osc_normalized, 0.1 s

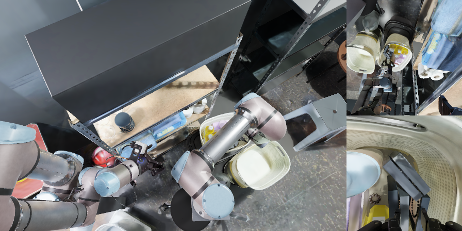R 422 -618 -523, -27 22 -94, -92 -34 19, 34. L 209 -87 92, 47 -56 -69, 77 64 0, 88. Camera 14 -145 1057, 36 -2 -93, -5 -100 0

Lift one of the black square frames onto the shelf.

[-0.006, -0.001, -0.011, 0.000, 0.000, 0.000, 0.22, 0.000, 0.000, 0.000, 0.000, 0.000, 0.000, -1.00]
